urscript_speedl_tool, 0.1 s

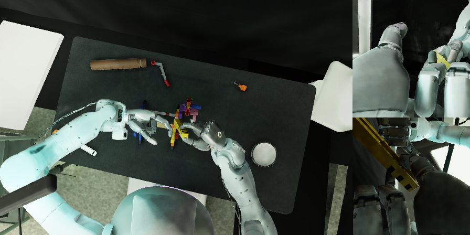R 15 1001 -5, -97 14 20, -10 50 -86, 16, tips -46 -83 196, -44 -107 196, -27 -79 96, -7 -82 91, 12 -87 82. L -55 959 -35, 58 -24 -78, 72 60 36, 57, tips -57 62 197, -56 130 198, -26 78 96, -7 82 92, 11 86 82. Camera 1287, 0 100 4, 100 0 0

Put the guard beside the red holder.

speedl(in_tool([0.027, -0.027, -0.002, 0.03, 0.34, -0.06]), a=5) # right
rq_move(255) # right
set_thumb([0.000, 0.000, 0.000]) # right
set_index([0.000, 0.000, 0.000]) # right
set_middle([0.000, 0.000, 0.000]) # right
set_ring([0.000, 0.000, 0.000]) # right
set_little([0.000, 0.000, 0.000]) # right
speedl(in_tool([0.000, 0.000, 0.000, 0.00, 0.00, 0.00]), a=5) # left
rq_move(95) # left
set_thumb([0.000, 0.000, 0.000]) # left
set_index([0.000, 0.000, 0.000]) # left
set_middle([0.000, 0.000, 0.000]) # left
set_ring([0.000, 0.000, 0.000]) # left
set_little([0.000, 0.000, 0.000]) # left
